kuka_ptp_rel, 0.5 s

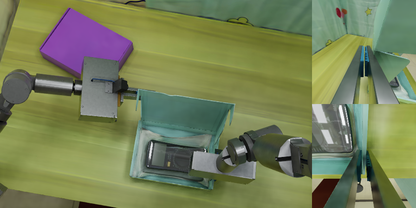R joints 6 106 97 81 -11 20 27, 272 -170 43, -9 -1 -100, 0 -100 1, 7. L joints -107 -85 119 -94 -71 61 54, 427 27 181, 13 -94 -31, -98 -16 9, 2. Camera 181 -30 1064, 25 4 -97, 16 -99 0

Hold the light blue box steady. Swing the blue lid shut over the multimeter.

R: PTP_REL {A1 -0.10, A2 -0.17, A3 0.27, A4 -0.11, A5 -1.00, A6 0.07, A7 0.79}
R: GRIP(0.4)
L: PTP_REL {A1 4.32, A2 0.58, A3 0.60, A4 -8.86, A5 4.01, A6 1.28, A7 -6.71}
L: GRIP(2.4)
